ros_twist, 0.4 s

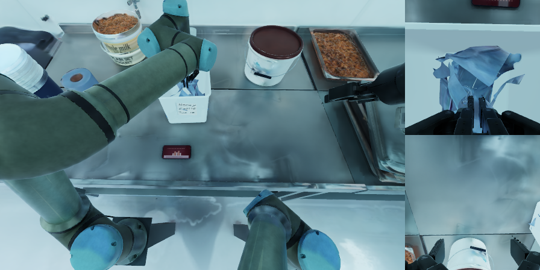R 375 -363 421, 46 1 -89, -2 100 0, 87. L 636 100 211, 0 0 -100, -5 100 0, 9. Camera 79 7 766, 46 2 -89, 2 -100 -1

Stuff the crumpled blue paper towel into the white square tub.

right_twist: {linear: {x: 0.000, y: 0.000, z: 0.000}, angular: {x: 0.00, y: 0.00, z: 0.00}}
right_gripper: {position: 0.088}
left_twist: {linear: {x: 0.000, y: 0.001, z: -0.014}, angular: {x: 0.00, y: 0.00, z: 0.00}}
left_gripper: {position: 0.000}
